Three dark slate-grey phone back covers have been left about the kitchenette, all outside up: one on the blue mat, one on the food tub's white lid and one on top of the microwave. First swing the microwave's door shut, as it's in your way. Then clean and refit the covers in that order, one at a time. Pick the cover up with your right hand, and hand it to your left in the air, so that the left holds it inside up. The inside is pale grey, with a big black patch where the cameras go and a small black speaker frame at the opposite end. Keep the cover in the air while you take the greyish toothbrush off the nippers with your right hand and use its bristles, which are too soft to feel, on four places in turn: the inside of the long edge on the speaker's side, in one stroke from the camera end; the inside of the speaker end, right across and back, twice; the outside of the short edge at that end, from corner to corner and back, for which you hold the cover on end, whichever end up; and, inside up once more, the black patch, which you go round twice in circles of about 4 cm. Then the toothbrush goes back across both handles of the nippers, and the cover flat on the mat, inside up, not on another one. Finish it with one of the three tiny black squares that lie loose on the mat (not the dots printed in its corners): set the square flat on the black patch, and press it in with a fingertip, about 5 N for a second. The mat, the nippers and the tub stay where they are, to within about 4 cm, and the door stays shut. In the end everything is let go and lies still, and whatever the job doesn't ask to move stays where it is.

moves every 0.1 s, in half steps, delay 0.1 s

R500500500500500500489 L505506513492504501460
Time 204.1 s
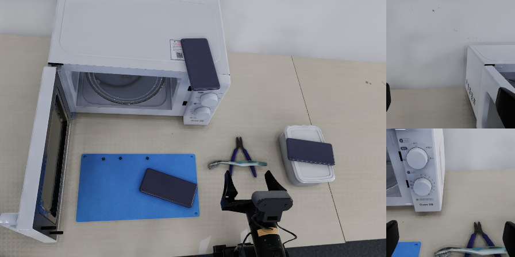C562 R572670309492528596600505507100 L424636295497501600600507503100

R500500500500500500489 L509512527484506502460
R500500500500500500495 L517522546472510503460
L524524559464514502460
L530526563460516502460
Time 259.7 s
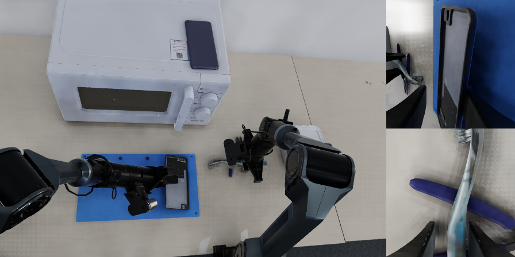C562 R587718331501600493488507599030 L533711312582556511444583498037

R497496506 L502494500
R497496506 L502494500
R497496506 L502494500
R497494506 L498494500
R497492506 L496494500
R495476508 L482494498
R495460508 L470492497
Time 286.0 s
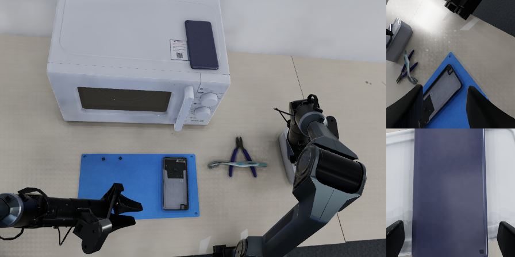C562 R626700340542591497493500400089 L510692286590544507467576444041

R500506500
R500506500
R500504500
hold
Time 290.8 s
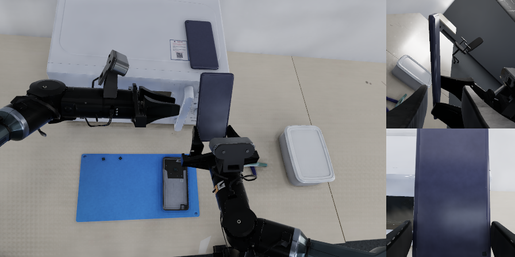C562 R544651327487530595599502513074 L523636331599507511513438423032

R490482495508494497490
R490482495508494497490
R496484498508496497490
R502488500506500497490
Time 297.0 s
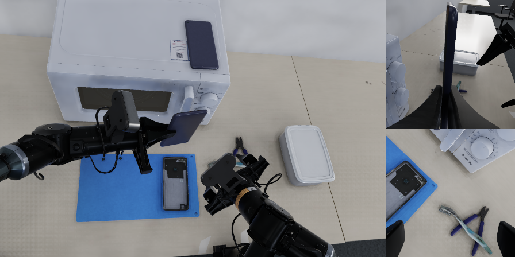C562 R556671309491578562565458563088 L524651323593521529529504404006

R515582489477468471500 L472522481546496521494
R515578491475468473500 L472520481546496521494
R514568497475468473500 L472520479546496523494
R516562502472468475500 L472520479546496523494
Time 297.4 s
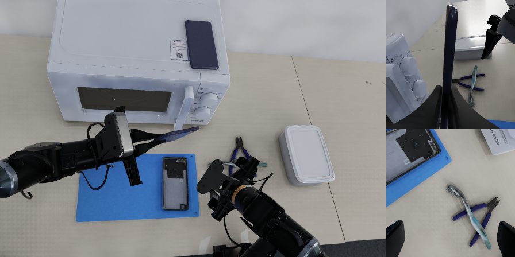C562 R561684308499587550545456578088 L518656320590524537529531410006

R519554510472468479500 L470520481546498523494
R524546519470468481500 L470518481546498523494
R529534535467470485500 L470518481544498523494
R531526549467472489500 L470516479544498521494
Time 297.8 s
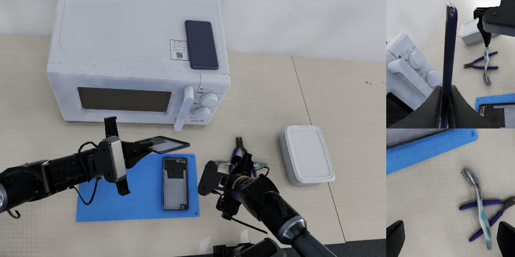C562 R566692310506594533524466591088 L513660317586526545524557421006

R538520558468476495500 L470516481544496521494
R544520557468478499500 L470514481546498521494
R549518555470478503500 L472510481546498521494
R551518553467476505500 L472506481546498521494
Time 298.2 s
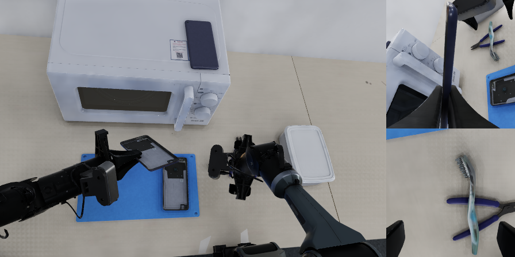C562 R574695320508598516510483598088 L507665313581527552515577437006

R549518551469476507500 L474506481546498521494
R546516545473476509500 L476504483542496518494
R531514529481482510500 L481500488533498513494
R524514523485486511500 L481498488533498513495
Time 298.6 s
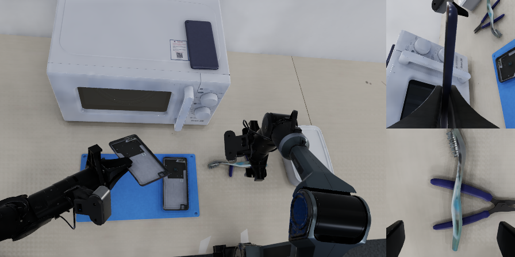C562 R583698329506600501496500600088 L502668310577526559503590456006

R518514518487488511500 L479498486533498513495
R514512516489490509500 L483498486529498511494
R505508509493496507500 L485496490527498511495
R498506502497500506500 L487496493525498511494
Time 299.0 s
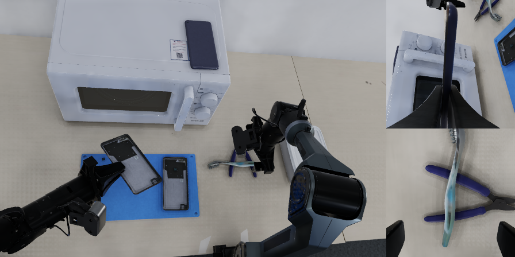C562 R587699332503600494488506599088 L498670308574523563495595471006

R494504499 L487498493523498510495
R494504499 L487498491521498508495
R494504497 L492496495514500505495
R494504497 L492498495514500505495
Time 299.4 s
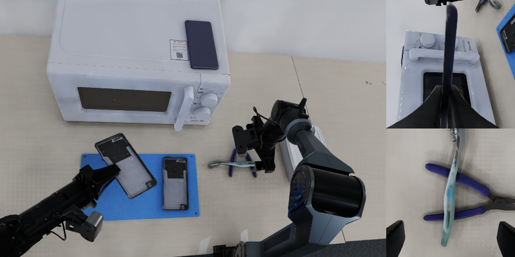C562 R587699332503600493488507599088 L496670307572521566489598481006

R494504497 L492500495515500508495
R496504498 L491500493515498508494
R498504498 L494500495512498505495
L498500498506500501495
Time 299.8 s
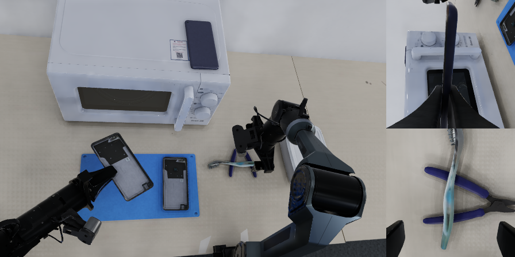C562 R587699332501600494489506599088 L494670306571520568485598488006

hold
hold
L504500500
hold
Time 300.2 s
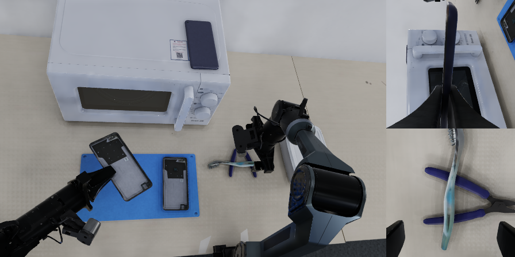C562 R587700332500600493489507599088 L494670306570519569484598490006

hold
hold
hold
hold
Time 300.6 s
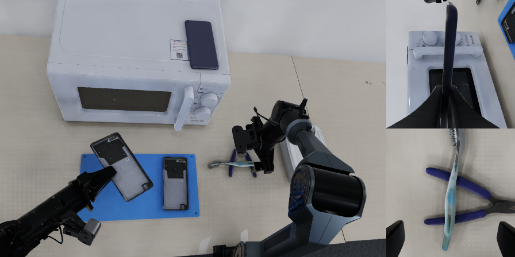C562 R587700332500600493489507599088 L494670306571518568484598490006

hold
hold
R500516500500500500460
R498532500500500500460
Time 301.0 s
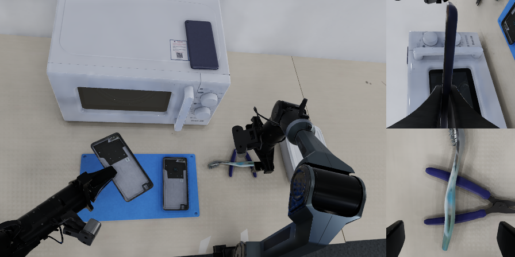C562 R587700332500600493489507599088 L494670306571518568484598490006

R498548498500500500460
R498552498502500500477
R496548498502500500491
R496540500
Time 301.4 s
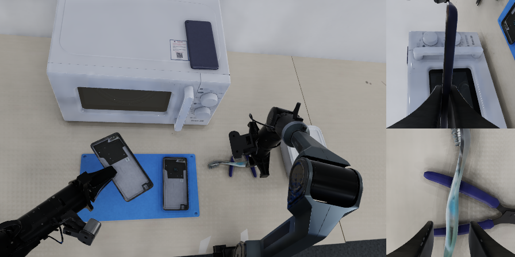C562 R587707331500600492489508599033 L494670306571518568484598490006

R498532500
R498526500
R498520502
R496516502
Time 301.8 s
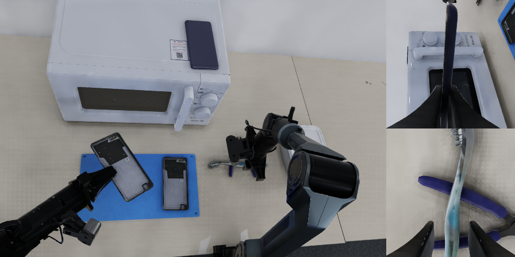C562 R587713330500600493489507599032 L494670306571518568484598490006

R496516500
R496516500
R498518500
R498512502
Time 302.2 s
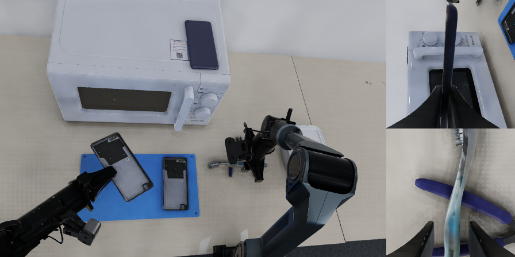C562 R587716330500600493490507599032 L494670306571518568484598490006

R496506502
hold
hold
hold
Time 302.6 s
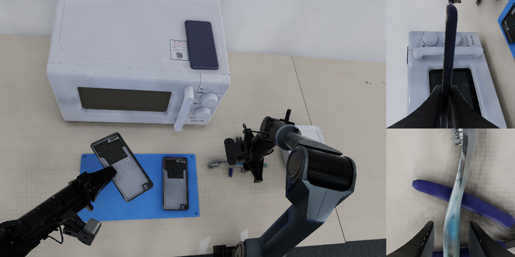C562 R587717330500600493490507599032 L494670306571518568484598490006

hold
R498498500500500500469
R498500500500500500469
R500500500500500500484
R500498500500500500487
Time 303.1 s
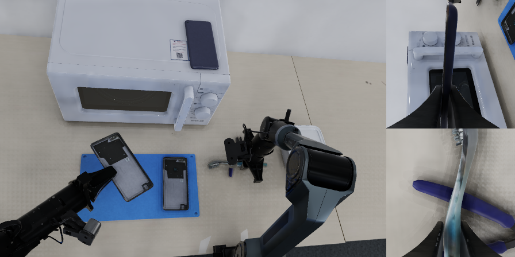C562 R587717330500600493490507599014 L494670306571518568484598490006

R500498500500500500487
R500498500500500500487
R500496500
R500494500
R494474499
R490454499
R474434495506500501490
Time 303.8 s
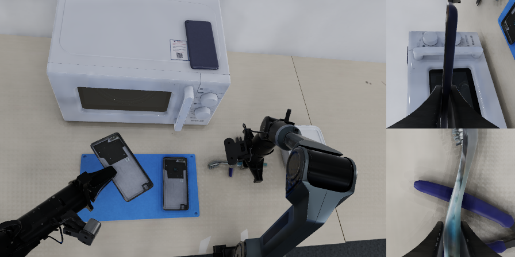C562 R587717330500600493489507599014 L494670306571518568484598490006

R460426494510502501490
R443428492514502503490
R431436483512502505490
R422436478516502506490
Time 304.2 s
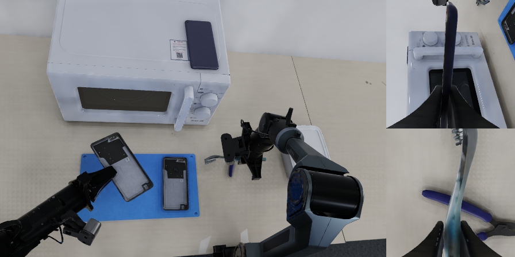C562 R579704330500600500488500599014 L494670306571518568484598490006

R418432478518504506490
R418432480517504508490
R422436480517504508490
R426440478517504510490
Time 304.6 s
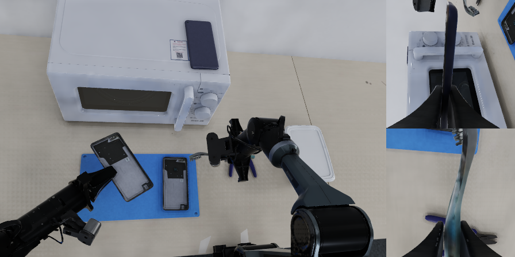C562 R565694327496599511488489599014 L494670306571518568484598490006

R430442477517504510490
R428438475519502510490
R424432474521500510490
R418422472527500515490
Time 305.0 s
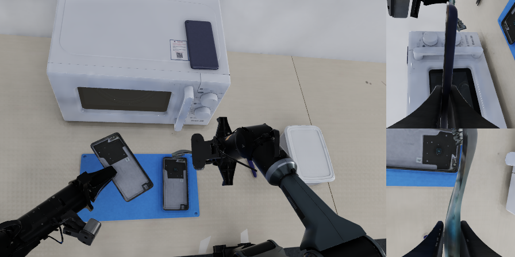C562 R554685324491597520489479597014 L494670306571518568484598490006

R417414469532500519490
R419416470532498519490
R422424472532496519490
R436442479526496517490
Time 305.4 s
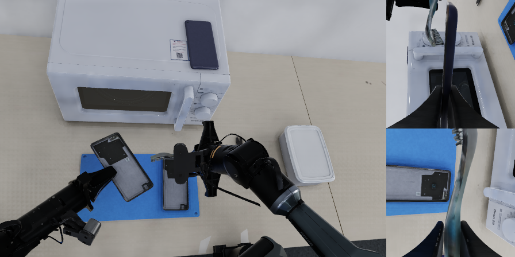C562 R538672317481592534489463592014 L494670306571518568484598490006

R449454487523496514490
R461466490519498510490
R468472495515498508490
R478478500511498507490
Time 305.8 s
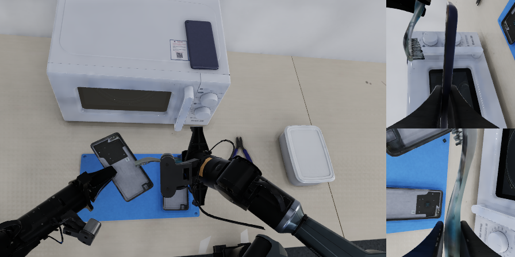C562 R529667312475587542488454588014 L494670306571518568484598490006

R482480500511498507490
R482480500511498507490
R482482498509498507490
R484482498510498505490
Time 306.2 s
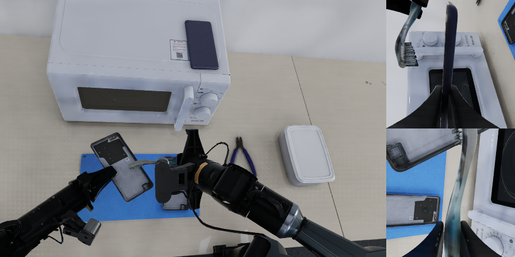C562 R527666311472585545487451586014 L494670306571518568484598490006

R484482498510498505490
R486484501510498505490
R492486503508500505490
R495486506506500505490
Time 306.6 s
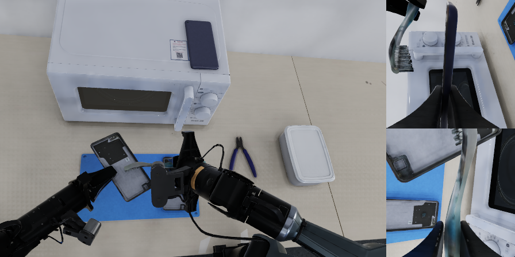C562 R524665310471584546487449585014 L494670306571518568484598490006

R497488508506500505490
R497488508506500505490
R497488506506500505490
R497488508506500505490
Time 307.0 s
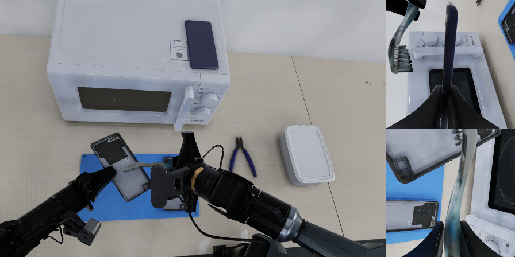C562 R524665310471584546487448585014 L494670306571518568484598490006

R497490506
R498494504
R498496502
hold
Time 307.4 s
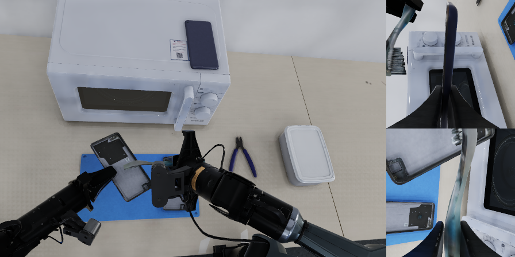C562 R524664310469582548488446583014 L494670306571518568484598490006

hold
hold
R490508519486502499490
R480516536472506499490
R471522549474506501490
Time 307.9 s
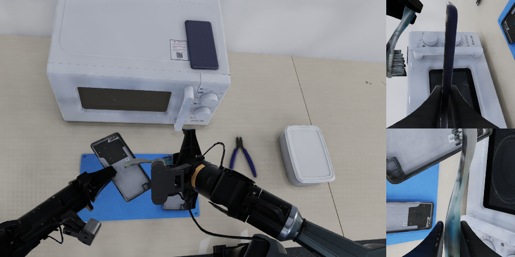C562 R524664312470583547489449585014 L494670306571518568484598490006

R467526551481508504490
R466530555489510507490
R466532557493510511490
R466536555495510512490
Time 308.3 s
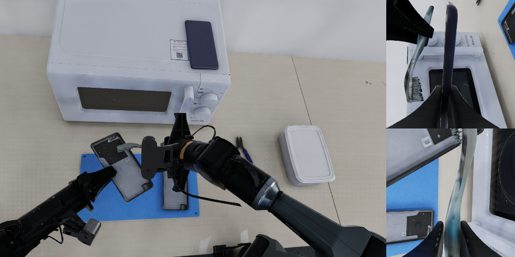C562 R519669321471587539494457590014 L494670306571518568484598490006

R467538551497508510490
R472536539497506506490
R477532526
R489520511
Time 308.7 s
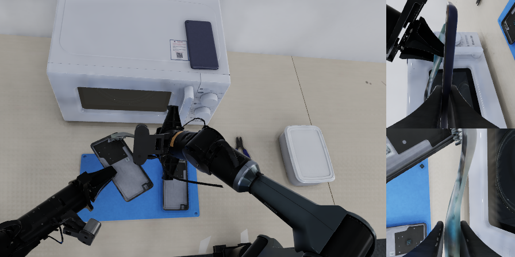C562 R515675328470587539499459591014 L494670306571518568484598490006

R498510502
R516506480498500500490
R532508461498498498490
R543504448498496498490
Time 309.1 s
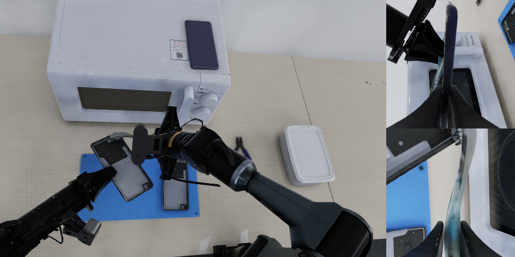C562 R515677327469587539499459591014 L494670306571518568484598490006

R548502443500494496490
R550502439500492496490
R553504435499490494490
R555506435499490492490
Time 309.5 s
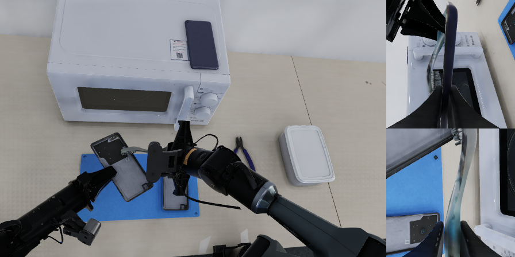C562 R523676318468586540498457590014 L494670306571518568484598490006

R553508433499490492490
R548508439499490492490
R546508444499490492490
R536508461499492492490
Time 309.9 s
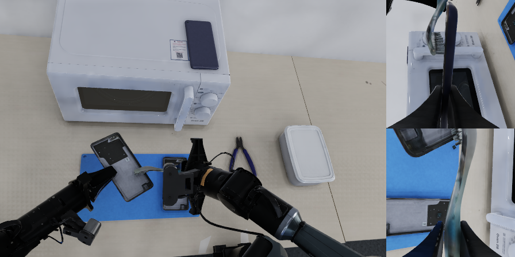C562 R530676309467586539492456589014 L494670306571518568484598490006

R527508473499494494490
R506504481499492494490
R488502481499488494490
R466496476500482496490
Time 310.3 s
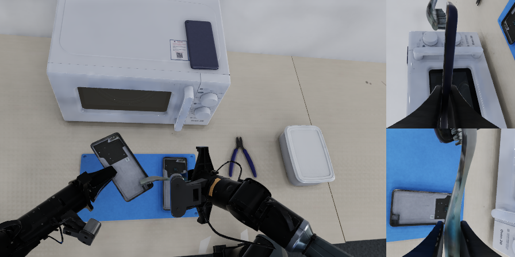C562 R533676304467586539488455589014 L494670306571518568484598490006

R450490475502478496490
R446488476502480498490
R448488479502482498490
R467494487500490498490
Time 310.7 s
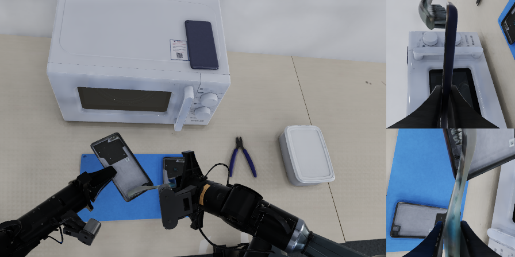C562 R526674301463585537478453586014 L494670306571518568484598490006

R482496494500494498490
R504504504498502496490
R519506512498508498490
R540512518496516498490
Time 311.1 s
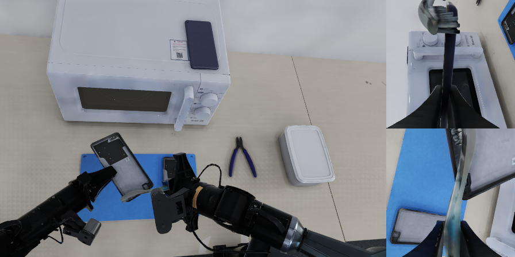C562 R523674299462585536474453585014 L494670306571518568484598490006

R558516522494520497490
R560520520492522497490
R555520516492520497490
R536514506492512497490
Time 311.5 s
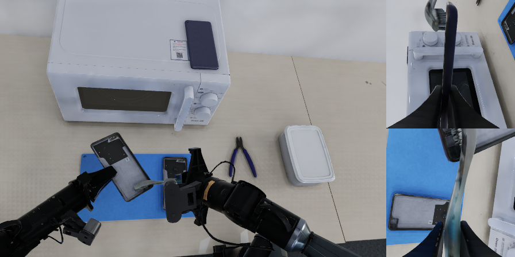C562 R531675304467586539484454587014 L494670306571518568484598490006

R520510500494506497490
R499504490496498498490
R486502484496492498490
R464496476498484498490
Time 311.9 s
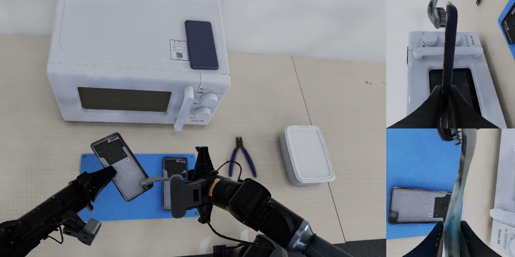C562 R534676305468586540487455588014 L494670306571518568484598490006

R449492473500480498490
R444488474502480498490
R448488479502482498490
R467492489500488498490
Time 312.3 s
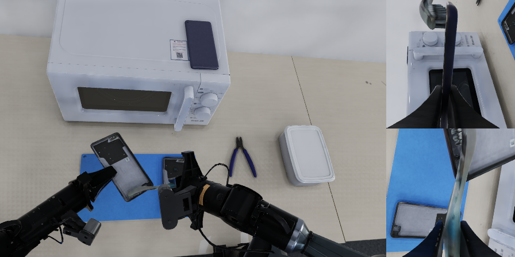C562 R525674300462585537477453585014 L494670306571518568484598490006

R482498496
R506504503498502498490
R519506508498508498490
R541512516496514498490
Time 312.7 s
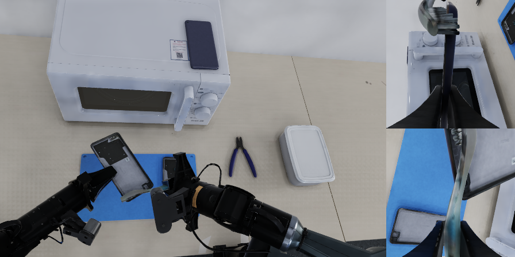C562 R523673300462585536474453585014 L494670306571518568484598490006

R558518522494522497490
R560520520492522495490
R555520516492520497490
R538514506492512497490
